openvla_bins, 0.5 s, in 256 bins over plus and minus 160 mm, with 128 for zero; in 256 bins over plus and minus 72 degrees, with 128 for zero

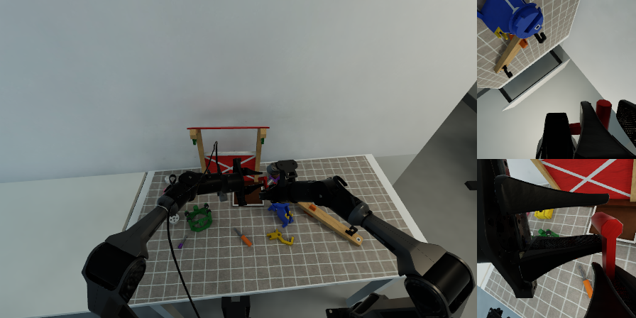R 87 107 768, -52 13 84, 85 -6 53, 5. L 64 66 784, 86 -6 51, -12 -99 9, 28. Camera 889, 0 -67 -75

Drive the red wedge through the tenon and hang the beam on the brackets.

128 128 128 128 128 128 0 131 127 130 128 128 128 0
